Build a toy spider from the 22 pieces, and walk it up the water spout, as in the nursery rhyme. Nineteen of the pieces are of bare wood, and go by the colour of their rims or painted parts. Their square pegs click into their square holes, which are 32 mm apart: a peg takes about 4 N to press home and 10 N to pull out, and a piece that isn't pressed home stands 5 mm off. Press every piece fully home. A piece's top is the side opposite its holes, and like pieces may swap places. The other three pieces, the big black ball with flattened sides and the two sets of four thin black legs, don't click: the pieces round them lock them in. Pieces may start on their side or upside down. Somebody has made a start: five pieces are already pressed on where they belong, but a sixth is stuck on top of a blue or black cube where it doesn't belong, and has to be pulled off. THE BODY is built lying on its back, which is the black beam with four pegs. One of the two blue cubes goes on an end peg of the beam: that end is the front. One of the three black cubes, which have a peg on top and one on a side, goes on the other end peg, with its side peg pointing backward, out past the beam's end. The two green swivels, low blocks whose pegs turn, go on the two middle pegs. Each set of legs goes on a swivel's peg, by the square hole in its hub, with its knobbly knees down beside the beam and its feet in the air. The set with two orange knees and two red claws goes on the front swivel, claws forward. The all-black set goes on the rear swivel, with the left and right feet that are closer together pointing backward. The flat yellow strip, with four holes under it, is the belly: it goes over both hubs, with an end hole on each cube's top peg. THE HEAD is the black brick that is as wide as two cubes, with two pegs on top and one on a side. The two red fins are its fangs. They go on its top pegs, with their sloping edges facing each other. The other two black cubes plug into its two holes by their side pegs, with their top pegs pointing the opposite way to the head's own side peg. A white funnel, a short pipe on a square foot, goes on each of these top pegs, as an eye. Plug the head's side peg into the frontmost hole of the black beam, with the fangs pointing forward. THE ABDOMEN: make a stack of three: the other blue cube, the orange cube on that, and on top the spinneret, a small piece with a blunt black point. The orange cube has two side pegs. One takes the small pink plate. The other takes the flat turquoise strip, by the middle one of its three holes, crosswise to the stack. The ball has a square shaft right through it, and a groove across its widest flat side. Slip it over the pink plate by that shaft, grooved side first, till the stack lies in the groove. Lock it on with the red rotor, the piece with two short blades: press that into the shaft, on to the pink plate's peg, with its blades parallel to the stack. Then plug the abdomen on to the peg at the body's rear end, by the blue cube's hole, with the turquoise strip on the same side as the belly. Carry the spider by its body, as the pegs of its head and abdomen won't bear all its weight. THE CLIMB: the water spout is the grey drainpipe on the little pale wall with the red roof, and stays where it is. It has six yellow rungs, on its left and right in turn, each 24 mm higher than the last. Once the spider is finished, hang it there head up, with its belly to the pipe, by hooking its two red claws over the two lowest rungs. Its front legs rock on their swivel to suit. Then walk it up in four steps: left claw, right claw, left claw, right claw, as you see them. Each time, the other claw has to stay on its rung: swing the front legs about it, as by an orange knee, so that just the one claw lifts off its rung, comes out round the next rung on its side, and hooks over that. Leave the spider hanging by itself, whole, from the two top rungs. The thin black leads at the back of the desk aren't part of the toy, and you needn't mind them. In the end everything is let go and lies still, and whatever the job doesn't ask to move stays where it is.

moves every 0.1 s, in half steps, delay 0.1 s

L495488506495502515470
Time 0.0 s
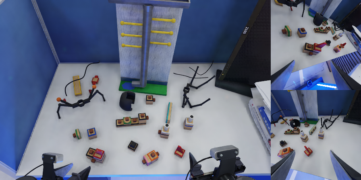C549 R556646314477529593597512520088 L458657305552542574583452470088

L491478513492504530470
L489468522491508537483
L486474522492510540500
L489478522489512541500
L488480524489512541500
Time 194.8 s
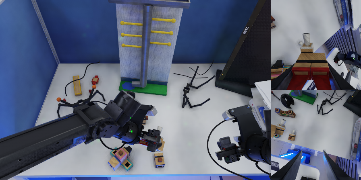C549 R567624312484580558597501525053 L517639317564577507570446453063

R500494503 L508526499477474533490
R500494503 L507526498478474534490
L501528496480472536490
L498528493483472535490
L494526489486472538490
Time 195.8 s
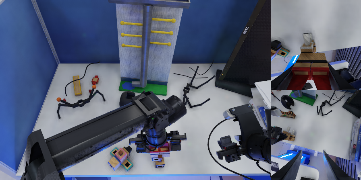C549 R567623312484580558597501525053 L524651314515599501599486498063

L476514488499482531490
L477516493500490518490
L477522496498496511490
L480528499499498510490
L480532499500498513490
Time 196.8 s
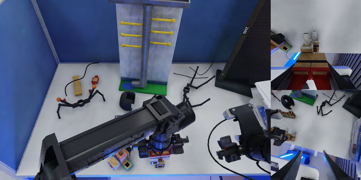C549 R567623312484580558597501525053 L523651313508600503600492505063

L482542500498498514490
L482542500498498514490
L482542500498498514490
L482542500498498514490
L482542500497498516490
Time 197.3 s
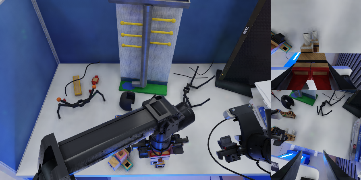C549 R567623312484580558597501525053 L523651313508600503600492505063

L482542500497498516490
L482542500497498516490
L482542500498498514490
L482542500498498514490
L482542500498498514490
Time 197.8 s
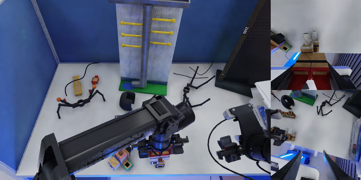C549 R567623312484580558597501525053 L523651313508600503600492505063

L482542500497498516490
L500500500500500500490
hold
L498506499
L497508500
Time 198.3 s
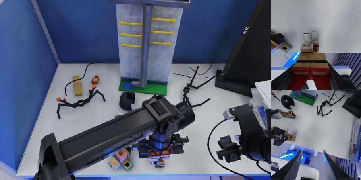C549 R567623312484580558597501525053 L523651313508600503599492505063

L496508502
L497504500
L496500499
L490498499501500508490
L484500500500500513490
L477500496498498517490
L471500496499498520490
L476506498500498516490
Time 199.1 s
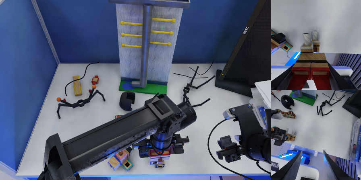C549 R567623312484580558597501525053 L523652313504600501600496506063

L483512498501500511490
L487516500502500507490
L489520501
L492510501
L492502503
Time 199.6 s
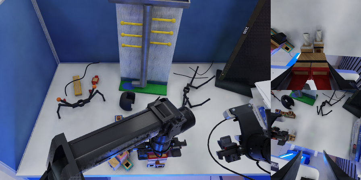C549 R567623312484580558597501525053 L521656312500600500600500506063

L492502503
L490502502
L490504502
L490506502
L492502503
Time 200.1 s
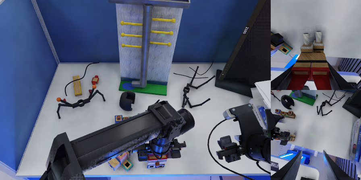C549 R567623312484580558597501525053 L521659312500600500600500506063

L492496503
L490496502
L490494502
L490494502
L490496502
L490494502
L490496502
L492496501
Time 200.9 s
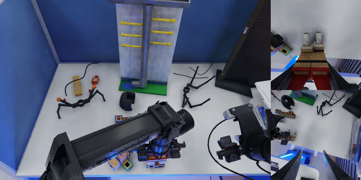C549 R567623312484580558597501525053 L521659313499600502600501506063

L496496499
hold
hold
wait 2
L504498501
L508496499500500497490
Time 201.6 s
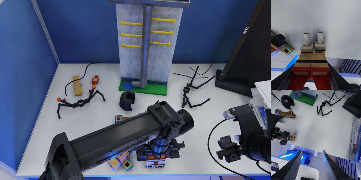C549 R567623312484580558597501525053 L520659312498600502600501506063

L507502501
L506510500
L504510498
L504510498
L504508498
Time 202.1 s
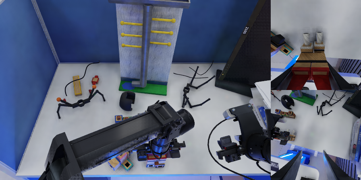C549 R567623312484580558597501525053 L521659313499600502600501506063

L504508498
L504508498
L503510500
L503514500
L503518500
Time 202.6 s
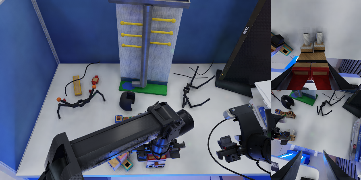C549 R567623312484580558597501525053 L521659313500600502600500506063

L501528498497500500490
L501536498497500503490
L500542497495500506490
L497546497493500508490
L494550495495500509490
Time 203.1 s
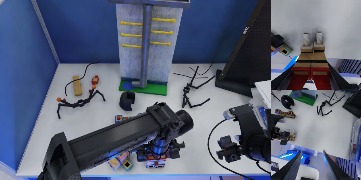C549 R567623312484580558597501525053 L521659313500600502600500506063

L492556493494500510490
L492556493494500510490
L492554493494500510490
L492554493494500510490
L492554493494500510490
L495546496496500507490
L500536497496500505490
L503528500497500503490
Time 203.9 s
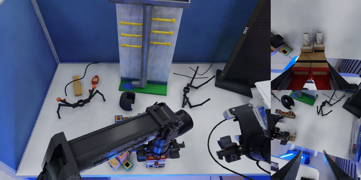C549 R567623312484580558597501525053 L521659313501600503600499506063

L507522501500500500490
L507524501
L507524501
L504524501
L504524501
L504524501
L504524501
L504524501
L504524501
L504524501
L504524501
L504524501
L504524501
L504524501
L504516501
L503506500
L500496500
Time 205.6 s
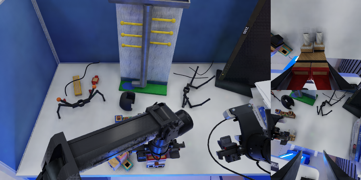C549 R567623312484580558597501525053 L521659313501600503600499506063

L498488499
L498492499
hold
L500506500
L502506501
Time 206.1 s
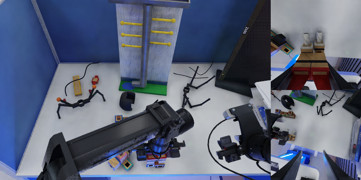C549 R567623312484580558597501525053 L520657312500600502600500506063

L502506501
L502504501
L500504500
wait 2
L502504501497500500490
L503506503494500500490
L503506500
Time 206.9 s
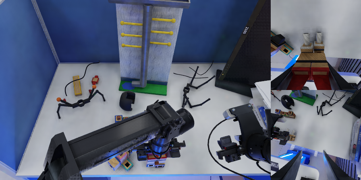C549 R567623312484580558597501525053 L521658313500600502600500506063

L501504498
L501504496
L500504497
L501504498
L501502498
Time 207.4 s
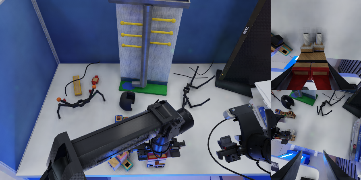C549 R567623312484580558597501525053 L521659313500600500600500506063

L500506497
L500508497
L501512498
L501516498
L501514498
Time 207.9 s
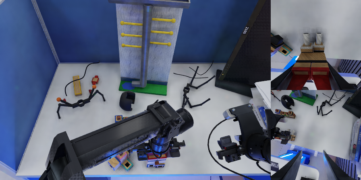C549 R567623312484580558597501525053 L521659313500600501600500506063

L501514498
L501514498
L501514498
L501514498
L501514498
L501514498
L501514498
L501514498
L501514498
L501514498
L501514498
L501514498
L501506498
L501500498
L498494499500500500490
L497488500
L497490500
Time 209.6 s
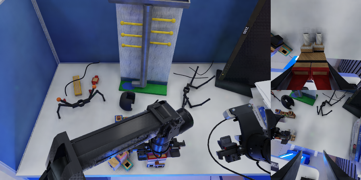C549 R567623312484580558597501525053 L521659313500600501600500506063

L498492499
L500494500
L500494500
L500494500
L500494500
L500494500
hold
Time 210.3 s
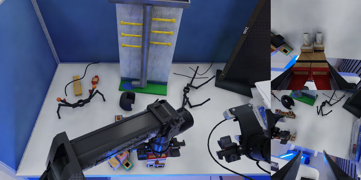C549 R567623312484580558597501525053 L521659313500600500600500506063

hold
L501500498
L504502498500502500490
L504502498
L501504498
L500508500
L500508500
L500508500
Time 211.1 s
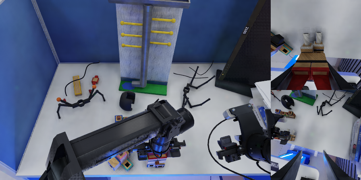C549 R567623312484580558597501525053 L521658313500600501600500506063

L500510500
L500510500
L502510501
L502512501
L500514500
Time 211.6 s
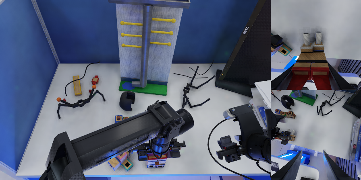C549 R567623312484580558597501525053 L521660313500600501600500506063

L500512500
L500506500
L500504500
L500504500
L500504500
L500504500
L500504500
hold
